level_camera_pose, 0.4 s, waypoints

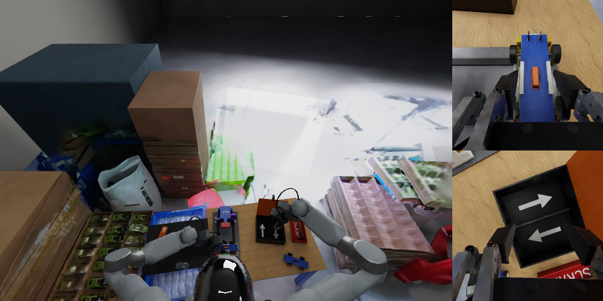R 290 1222 570, -30 94 15, 43 -1 90, 65. L -4 1314 460, 72 69 2, 3 0 -100, 50. Camera 1436, 0 71 71, 100 0 0
R573805392470594515543499590065 L499829365572569502503500400050

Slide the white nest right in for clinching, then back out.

R557802392461585535548486587024 L489818363571570502503500400049
